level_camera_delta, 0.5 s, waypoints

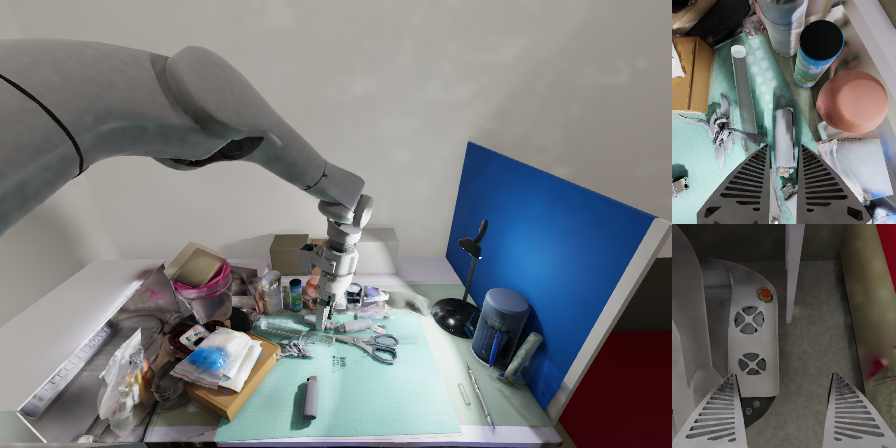R 324 761 138, 0 94 34, 100 0 -1, 119. L -40 547 523, -18 98 4, 43 5 90, 35. Base. Camera 574, -1 45 89, 100 2 0

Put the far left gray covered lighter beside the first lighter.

R500500500500500500500 L500501500500500500483 B500500500
